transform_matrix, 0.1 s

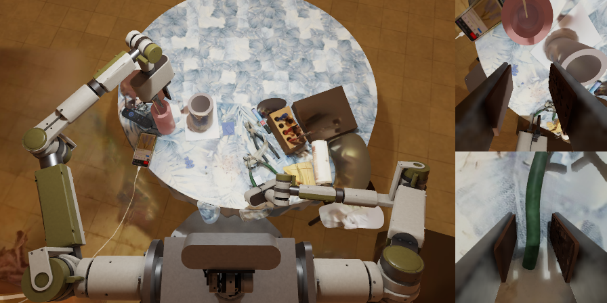R 342 -113 25, 38 19 -90, 44 -90 0, 31. L 596 237 281, -10 -11 -99, 78 -63 -1, 33. Camera 20 10 1358, 33 0 -94, 1 -100 1
right matrix: 0.814 0.438 0.382 0.342 0.395 -0.899 0.190 -0.113 0.427 -0.004 -0.904 0.025; gripper: 0.031
left matrix: 0.624 0.775 -0.100 0.596 0.767 -0.632 -0.112 0.237 -0.150 -0.007 -0.989 0.281; gripper: 0.033

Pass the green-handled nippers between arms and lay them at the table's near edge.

right matrix: 0.816 0.436 0.380 0.342 0.395 -0.900 0.186 -0.114 0.422 -0.002 -0.906 0.021; gripper: 0.024
left matrix: 0.620 0.776 -0.119 0.558 0.763 -0.631 -0.141 0.200 -0.184 -0.003 -0.983 0.263; gripper: 0.031
